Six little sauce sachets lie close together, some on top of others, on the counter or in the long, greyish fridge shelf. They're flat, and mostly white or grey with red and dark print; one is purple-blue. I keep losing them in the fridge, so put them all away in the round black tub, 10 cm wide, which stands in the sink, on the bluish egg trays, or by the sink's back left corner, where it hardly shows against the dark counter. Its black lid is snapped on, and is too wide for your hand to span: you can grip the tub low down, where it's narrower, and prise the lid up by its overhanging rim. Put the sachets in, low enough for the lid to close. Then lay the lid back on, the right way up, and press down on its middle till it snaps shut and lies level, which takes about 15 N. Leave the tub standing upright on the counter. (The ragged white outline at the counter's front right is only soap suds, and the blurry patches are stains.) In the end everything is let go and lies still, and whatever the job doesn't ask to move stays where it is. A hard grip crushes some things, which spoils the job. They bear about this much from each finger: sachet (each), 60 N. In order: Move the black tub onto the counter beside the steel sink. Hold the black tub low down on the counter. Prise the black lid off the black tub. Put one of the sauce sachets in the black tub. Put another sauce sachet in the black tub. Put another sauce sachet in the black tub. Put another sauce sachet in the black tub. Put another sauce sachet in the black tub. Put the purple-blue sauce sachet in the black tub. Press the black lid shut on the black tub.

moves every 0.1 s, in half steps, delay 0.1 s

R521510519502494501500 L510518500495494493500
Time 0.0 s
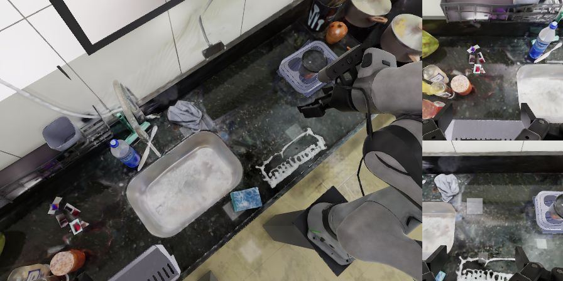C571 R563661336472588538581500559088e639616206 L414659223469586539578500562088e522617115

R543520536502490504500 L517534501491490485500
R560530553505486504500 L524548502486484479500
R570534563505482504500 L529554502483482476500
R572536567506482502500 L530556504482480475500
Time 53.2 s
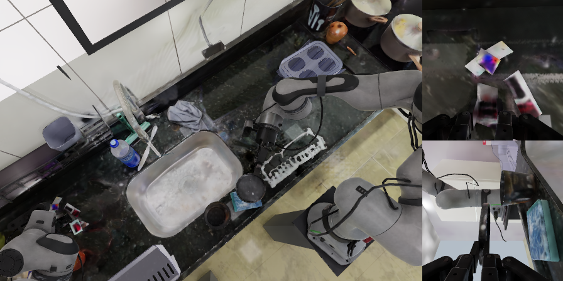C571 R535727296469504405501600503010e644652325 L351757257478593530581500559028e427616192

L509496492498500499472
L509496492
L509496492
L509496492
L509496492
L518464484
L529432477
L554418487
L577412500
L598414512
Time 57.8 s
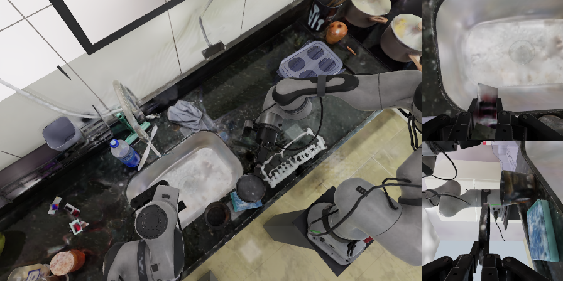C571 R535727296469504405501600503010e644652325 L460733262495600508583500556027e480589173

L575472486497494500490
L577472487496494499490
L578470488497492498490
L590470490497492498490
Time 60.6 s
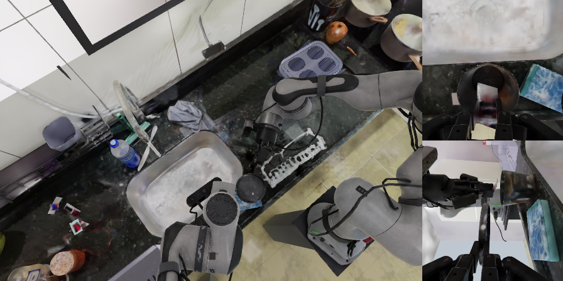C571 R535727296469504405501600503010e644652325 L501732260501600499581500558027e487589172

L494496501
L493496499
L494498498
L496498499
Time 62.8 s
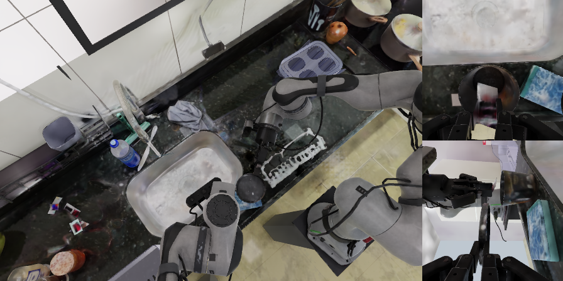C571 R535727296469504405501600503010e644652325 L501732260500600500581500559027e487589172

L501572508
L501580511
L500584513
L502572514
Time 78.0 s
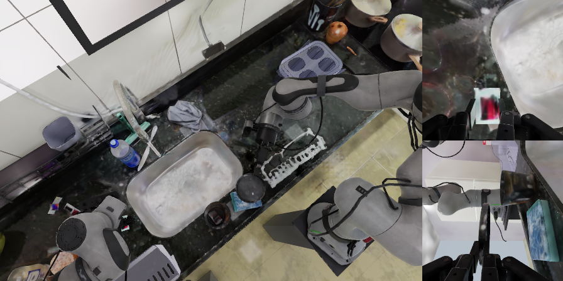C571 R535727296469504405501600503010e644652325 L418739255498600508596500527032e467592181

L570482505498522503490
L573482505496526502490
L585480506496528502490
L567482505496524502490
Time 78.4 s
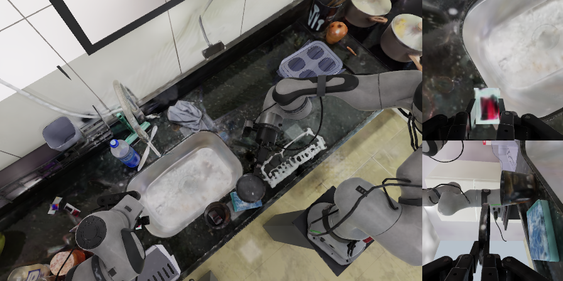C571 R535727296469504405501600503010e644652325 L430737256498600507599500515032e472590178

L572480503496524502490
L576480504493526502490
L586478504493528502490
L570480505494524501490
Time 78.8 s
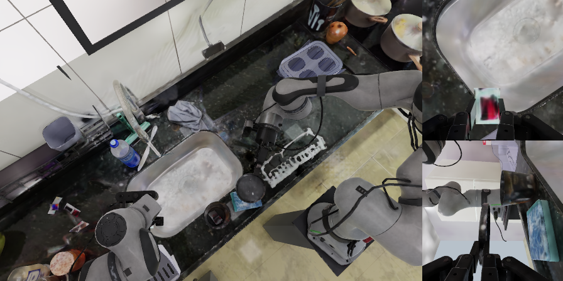C571 R535727296469504405501600503010e644652325 L442736257499600507600501503032e476589175

L572480503496524502490
L576480504494526501490
L587480506494528501490
L572480506494522501490
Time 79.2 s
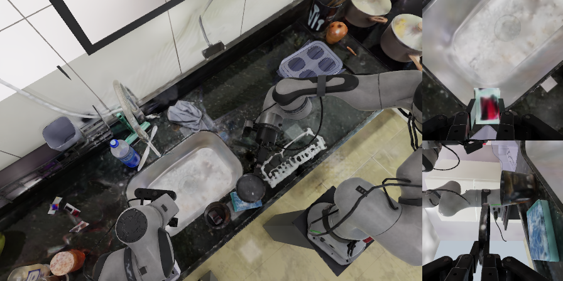C571 R535727296469504405501600503010e644652325 L453734258499600505599502490032e480589172

L576480507496522499490
L579480507496524499490
L591478508496526499490
L576480507496522499490
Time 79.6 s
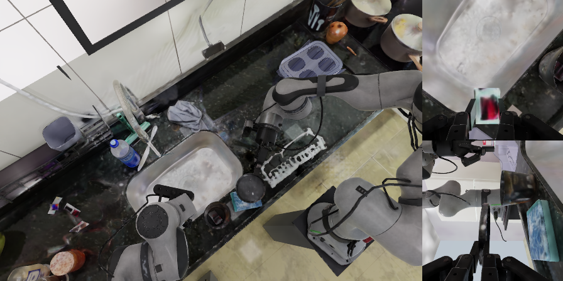C571 R535727296469504405501600503010e644652325 L464733258499600504597502477032e482589170

L579480507496522499490
L582480509496524499490
L594478511496526499490
L578480511497522498490
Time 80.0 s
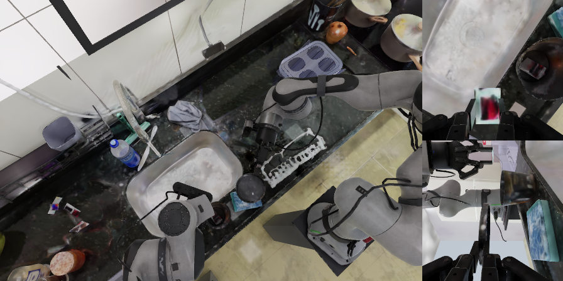C571 R535727296469504405501600503010e644652325 L476731259499600503594502465032e485588168

L581478514495522496490
L582476516494524498490
L583476518494524498490
L579476519494522498490
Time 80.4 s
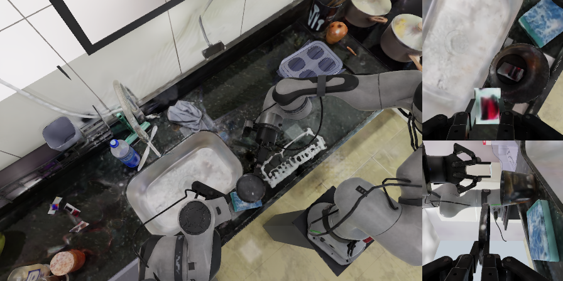C571 R535727296469504405501600503010e644652325 L487730259499600502589502454032e486588167

L558480518497514498490
L543496516497510498490
L534508515495506496490
L533514513495506496490
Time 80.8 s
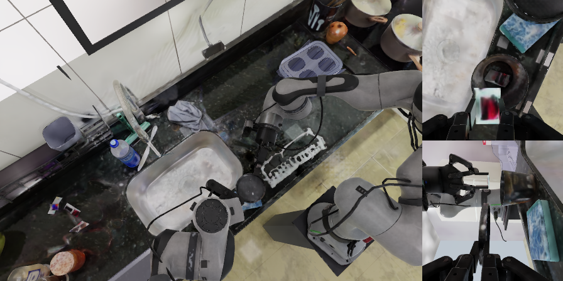C571 R535727296469504405501600503010e644652325 L494729259498600502585502447032e487589167

L532520515495506496490
L531520519497506498490
L531520522497506498490
L528518525
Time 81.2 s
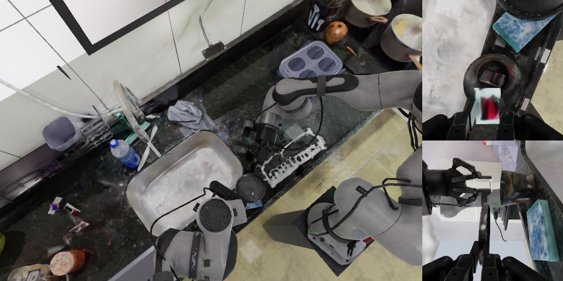C571 R535727296469504405501600503010e644652325 L496731258499600500584501445032e487589168

L527518527
L524516527
L522512527
L519508528
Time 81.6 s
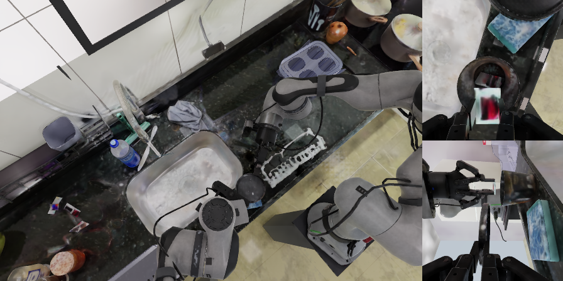C571 R535727296469504405501600503010e644652325 L498733258499600499583500444032e487589171

L517504527
L516502525
L516502525
L516502525
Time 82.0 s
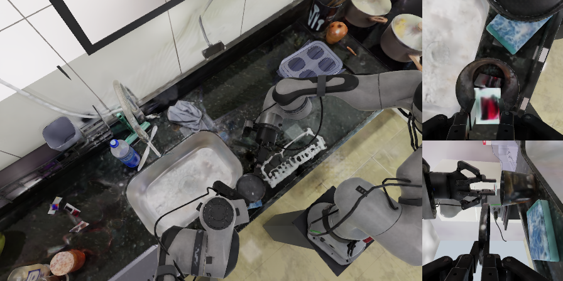C571 R535727296469504405501600503010e644652325 L499734259500600499583500444032e487589172

L514502521
L509504515
L502504507
hold
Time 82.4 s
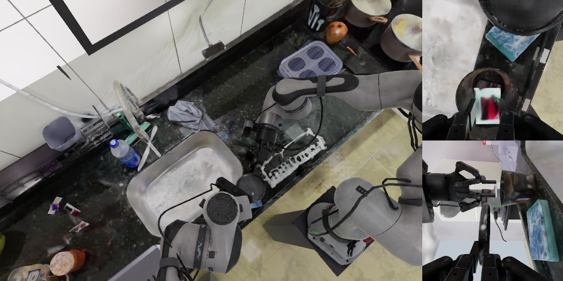C571 R535727296469504405501600503010e644652325 L501734261500600499582500443032e486589175

L496500499
L497496498
L498496499
L500496497
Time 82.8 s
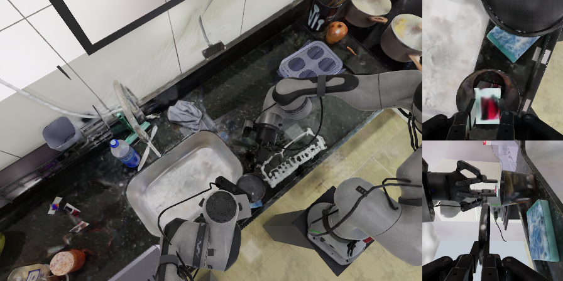C571 R535727296469504405501600503010e644652325 L501735262500600499583500444032e486590176

L500496497
L498496499
L497496498
L497496498
L497496498
L497496498
L497496498
L498498496
L498500496
L499502494
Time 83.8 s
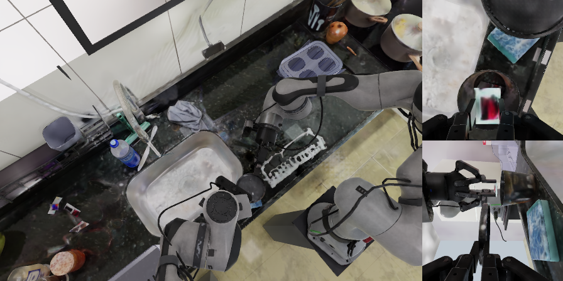C571 R535727296469504405501600503010e644652325 L501734262500600500583500444032e486589175

L498502493
L499502494
hold
hold
hold
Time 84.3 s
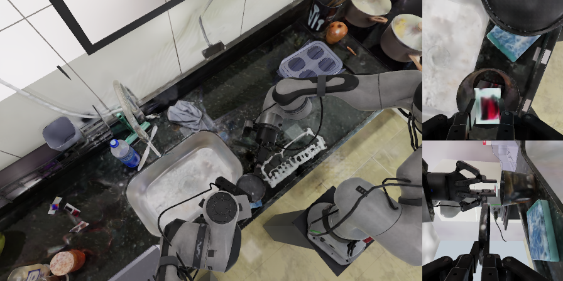C571 R535727296469504405501600503010e644652325 L500734261500600499583500444032e486589176

hold
L500518500
L501536498
L500554500
L503570502
L505578507
L504582508
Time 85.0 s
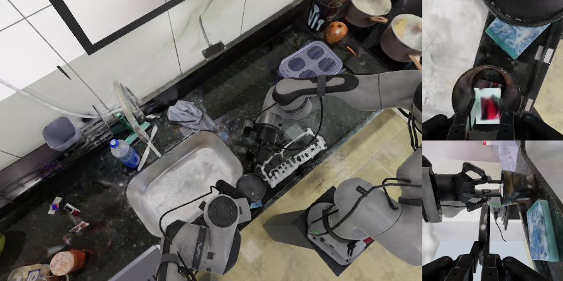C571 R535727296469504405501600503010e644652325 L500739260498600500582501443032e486590179

L504570511
L504558511
L504540514
L505524517
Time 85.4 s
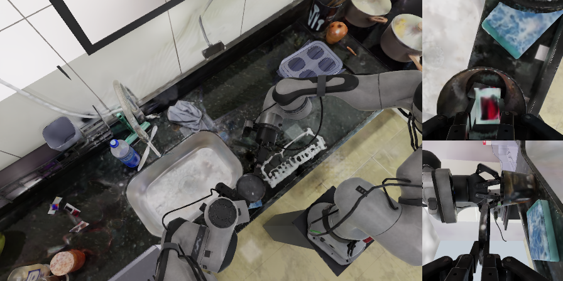C571 R535727296469504405501600503010e644652325 L500747259498600499582501443032e484592187

L505516517501500496514
L503512518502500497509
L503512518502500497509
L503512515
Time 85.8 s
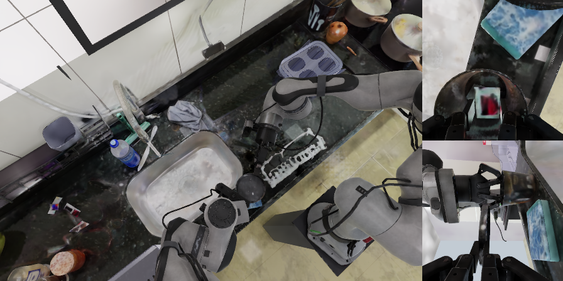C571 R535727296469504405501600503010e644652325 L500748259499600499582501443039e483593189

L503512512
L503510510
L502508507
L502504504
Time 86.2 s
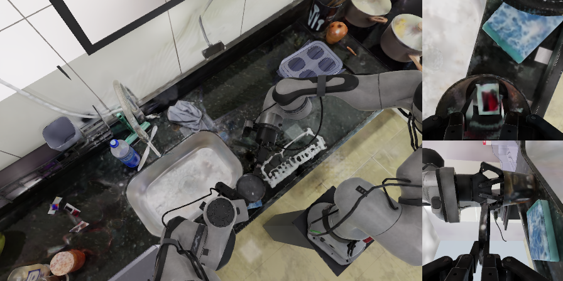C571 R535727296469504405501600503010e644652325 L500750261500600500582500443041e483593191

hold
hold
hold
L498452499
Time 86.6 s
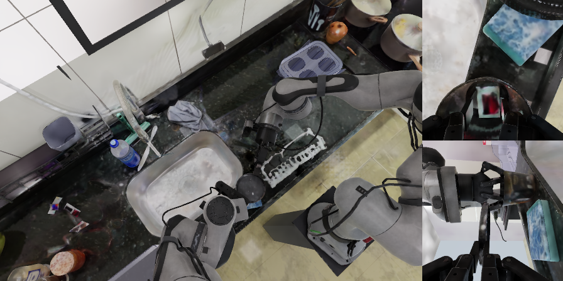C571 R535727296469504405501600503010e644652325 L501750261500600500582500443041e483594191

L498406499
L491372495
L482350491
L454380484499516504500
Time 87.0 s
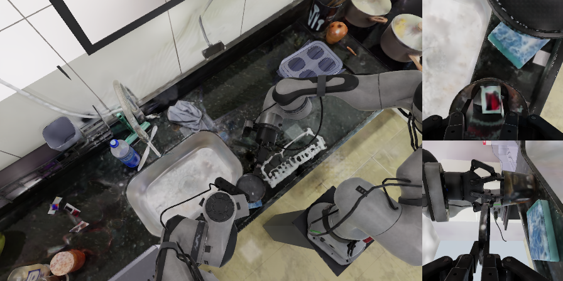C571 R535727296469504405501600503010e644652325 L500741263501600500584500445041e484592184

L429420480496528505500
L428458478495530503500
L417490475493532502500
L412504476493534502500
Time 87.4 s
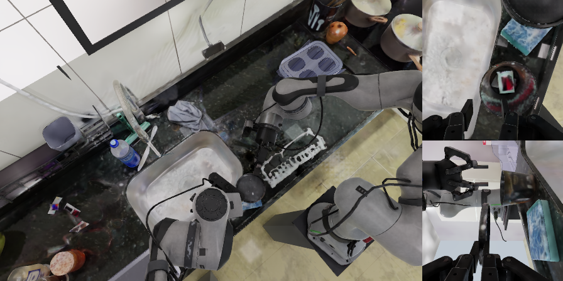C571 R535727296469504405501600503010e644652325 L492729265497600501578503437041e486589172

L406510476493538505500
L432508479495530503500
L434508483496530502500
L430512488496532502500
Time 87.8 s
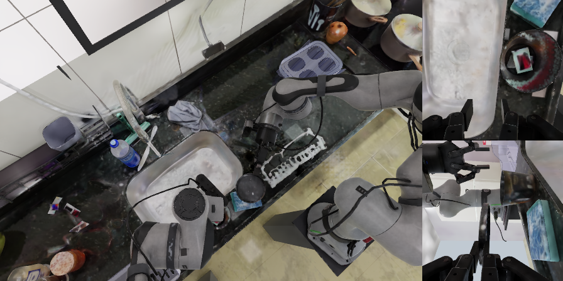C571 R535727296469504405501600503010e644652325 L478730263495600500568503427041e484589172

L416514490498536503500
L436514490498528503500
L435516492498530503500
L431516494498532503500
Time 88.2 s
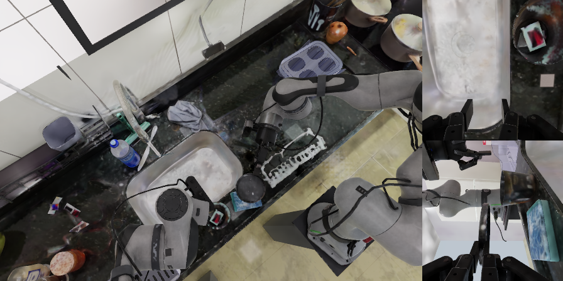C571 R535727296469504405501600503010e644652325 L467731263493600499558504419041e482589173

L418516496498536503500
L437512496497528500500
L434514499497528500500
L429512502496532502500
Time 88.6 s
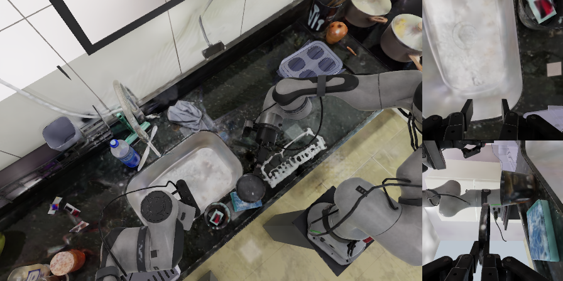C571 R535727296469504405501600503010e644652325 L456733262491600500547504412041e479589175

L417514505498536503500
L436512503496528502500
L433514503496530502504
L429514505496534502500
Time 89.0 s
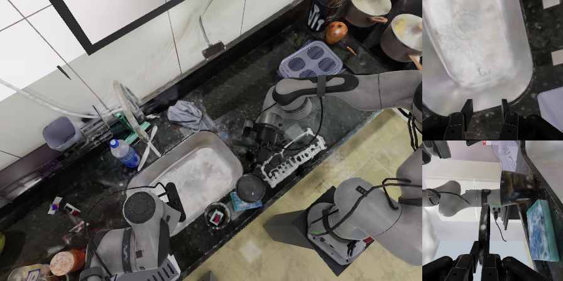C571 R535727296469504405501600503010e644652325 L445734262488599500535504407042e476590178

L415514507498538503500
L435512505499528502500
L431514504498528503500
L428514504496532502500
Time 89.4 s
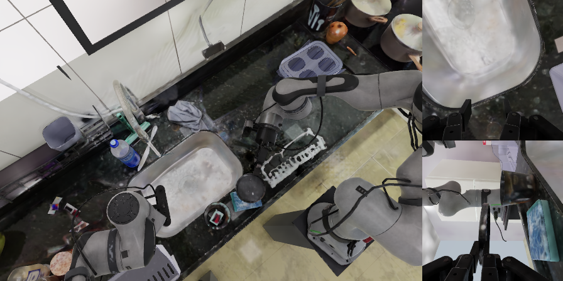C571 R535727296469504405501600503010e644652325 L434736263487599501522504403045e472591181

L417516505496536502500
L435512505496528502500
L429514505498530503500
L425514507498532503500
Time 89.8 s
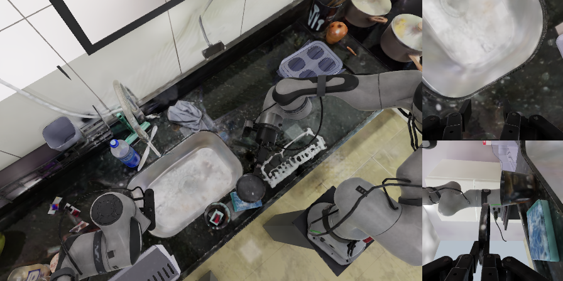C571 R535727296469504405501600503010e644652325 L423737263485599502510504401045e468592184

L414516506498536503500
L433514503498528503500
L429514505498530503500
L425514507498534503500
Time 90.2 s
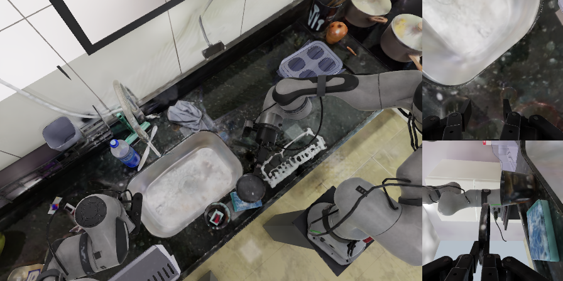C571 R535727296469504405501600503010e644652325 L412739263483599504497503400045e464594187

L414514508496538505500
L432512505498528503500
L429514505498528503500
L425516507498532503500
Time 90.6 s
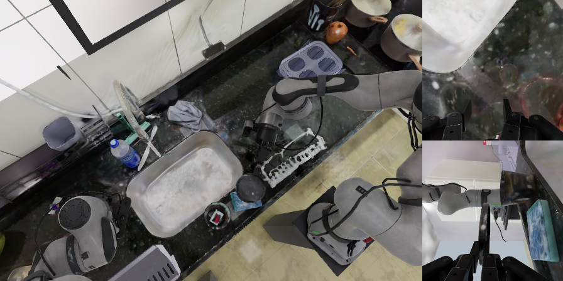C571 R535727296469504405501600503010e644652325 L400740264482598505483502401045e459596190

L413516507496536505500
L433514508498528503500
L431516509497522500500
L429518512497518500500
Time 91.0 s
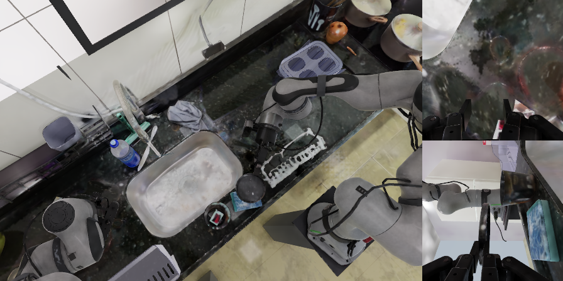C571 R535727296469504405501600503010e644652325 L389742263480598507471501404045e453599192

L418518514498518499500
L439516513498514499500
L436518513500510497500
L435518515500506497500
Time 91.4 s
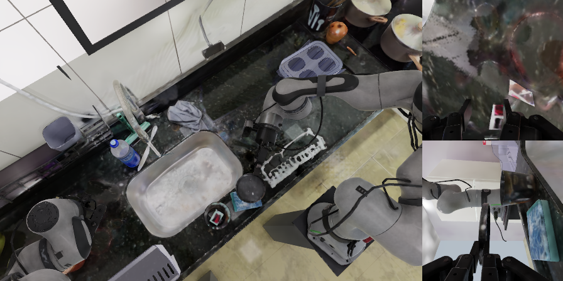C571 R535727296469504405501600503010e644652325 L377744263479598507466499406045e447603194

L432518515501506496500
L442516512499506494500
L453524511499506494500
L466526511497504495500
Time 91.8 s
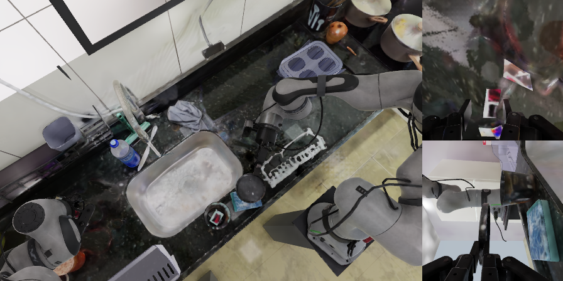C571 R535727296469504405501600503010e644652325 L367746264478597508465500406045e442607196

L477526513497504495500
L483524512498504493500
L487520510498506493500
L488516506498504496500
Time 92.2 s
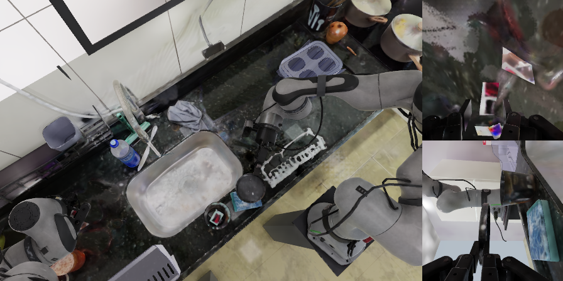C571 R535727296469504405501600503010e644652325 L362750265478597508465500406045e438610198

L489514504498504496500
L491512505498504496500e480514497
L491512505498506496500e478514495
L492510504498506496500
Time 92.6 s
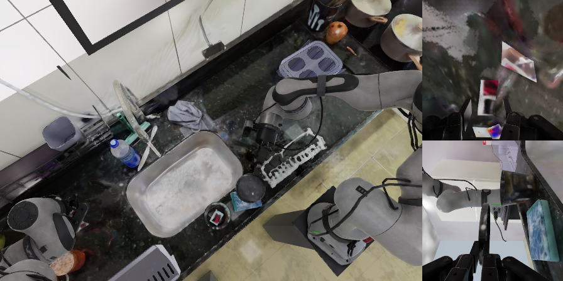C571 R535727296469504405501600503010e644652325 L360752266479597508465500406045e436613199

L494506501498504496500
L500502503497504498500
L503500502497504498500
L505498504497504498500
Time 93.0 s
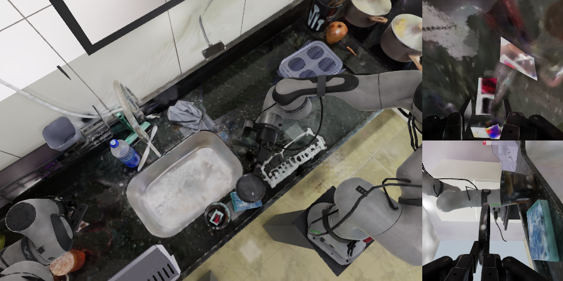C571 R535727296469504405501600503010e644652325 L358753265479597509465501406045e434614198

L506498502497504498500
L504498501497504498500
hold
hold
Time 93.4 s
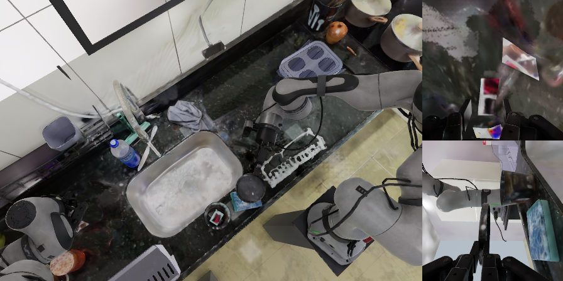C571 R535727296469504405501600503010e644652325 L359753266480598508464500407045e434614198

hold
hold
hold
hold
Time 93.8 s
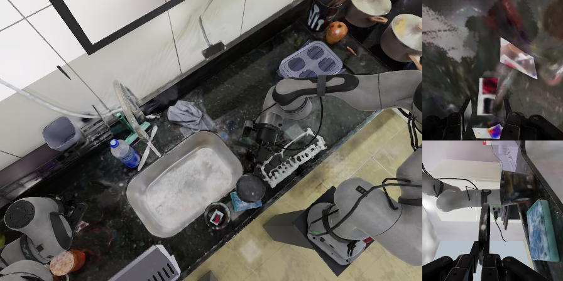C571 R535727296469504405501600503010e644652325 L359753266480598508463500407045e434614198

hold
L498508503
L493512505
L493514505
L493518505
L492520504
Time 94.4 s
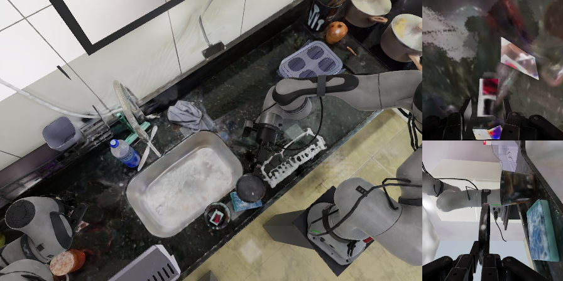C571 R535727296469504405501600503010e644652325 L359754266481598507463500407045e433615198

L492522504
L491522505
L491516505
L491510505
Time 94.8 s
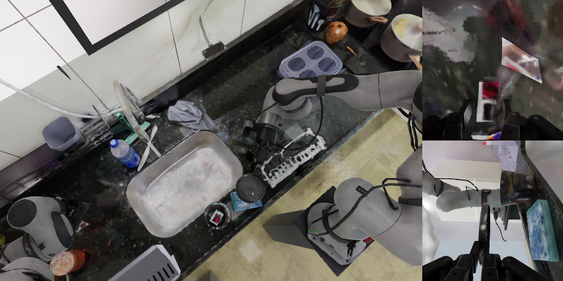C571 R535727296469504405501600503010e644652325 L359757266481598507463500407045e432616199

L491506505
L492502504
L493502502
L494502501
